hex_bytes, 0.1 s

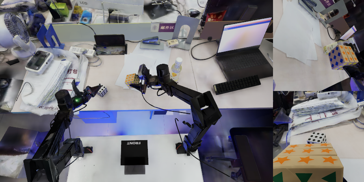R -38 777 484, -96 24 16, 19 15 97, 57. L -235 765 429, 65 26 71, 52 -84 -17, 88. Camera 951, -2 88 48, 100 2 0

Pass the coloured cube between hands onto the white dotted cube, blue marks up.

85C7EF8788668FB7B9CFB7F484888375275270F000
